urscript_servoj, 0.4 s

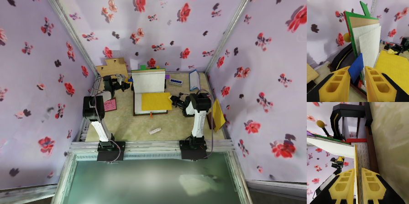R joints 3 126 34 81 -50 79, 396 -158 59, 59 80 -13, -4 -12 -99, 13. L joints 2 109 63 27 57 13, 480 181 189, 54 -82 -19, -82 -56 6, 27. Camera -167 -2 963, 50 -1 -86, -2 -100 0
servoj([0.0521, 2.2018, 0.5948, 1.4085, -0.8796, 1.3704]) # right
rq_move(219) # right
servoj([0.0350, 1.9098, 1.1028, 0.4658, 0.9899, 0.2211]) # left
rq_move(182) # left

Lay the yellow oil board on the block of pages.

servoj([0.0557, 2.1036, 0.5861, 1.2934, -0.8759, 1.3812]) # right
rq_move(255) # right
